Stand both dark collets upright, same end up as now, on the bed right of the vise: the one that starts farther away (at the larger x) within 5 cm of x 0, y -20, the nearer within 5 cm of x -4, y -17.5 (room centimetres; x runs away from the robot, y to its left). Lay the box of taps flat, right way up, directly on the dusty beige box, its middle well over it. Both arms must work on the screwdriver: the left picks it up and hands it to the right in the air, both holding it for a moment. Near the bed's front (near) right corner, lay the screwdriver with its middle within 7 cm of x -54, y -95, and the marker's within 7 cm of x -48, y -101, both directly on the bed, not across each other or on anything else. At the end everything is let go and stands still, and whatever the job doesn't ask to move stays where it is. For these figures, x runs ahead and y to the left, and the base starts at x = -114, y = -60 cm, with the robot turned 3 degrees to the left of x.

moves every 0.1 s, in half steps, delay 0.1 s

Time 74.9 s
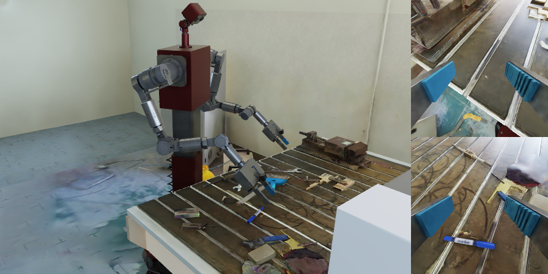C520 R566687581564569466452502412074e456646623 L624702764568569476465502407075e513648810 E500547

R436508516503558501500e500506571
R429508515501560502500e508500559
R430504514501560502500
R430506514501562502500
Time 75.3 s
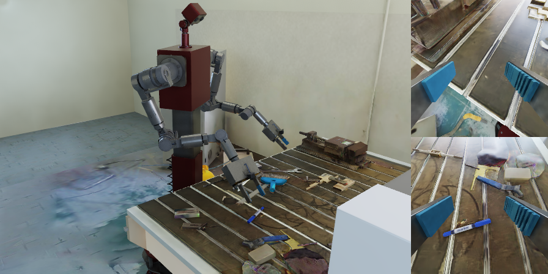C520 R551688584543571443419502442074e457647638 L624702764568569476465502407075e513648810 E500547

R431508516501560502500e533490524
R431506516501560502500e537490507
R432504513501560502500
R430504514503562501500
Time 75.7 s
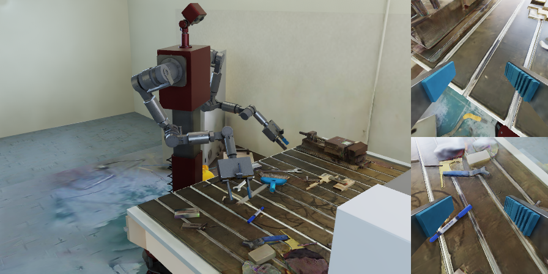C520 R535690587511572431401501485074e464644644 L624702764568569476465502407075e513648810 E500547

R431504516503560501500
R431506516503560501500e542488486
R433506515502560499500e537490473
R430504512500562500500
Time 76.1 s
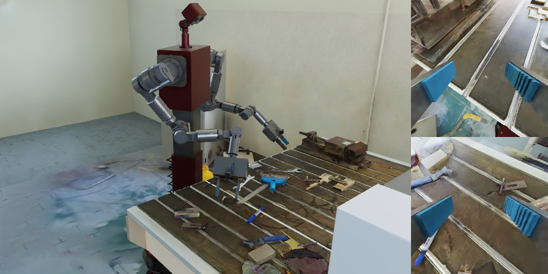C520 R520692591479574435405501532074e473641646 L624702764568569476465502407075e513648810 E500547

R431506516502562499500
R432506518504562499500
R434506517501560497500
R429508517502562499500e507502463
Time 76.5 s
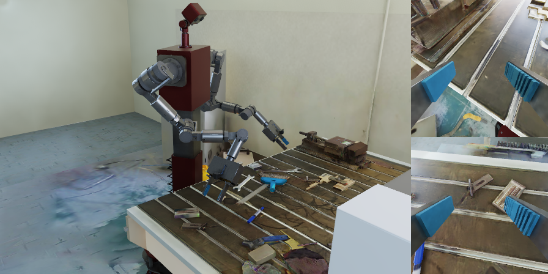C520 R505693594453574453431501572074e479639643 L624702764568569476465502407075e513648810 E500547

R430508519504562499500e499506458
R429512515502562499500
R429516515502560499500
R443532509502542499500
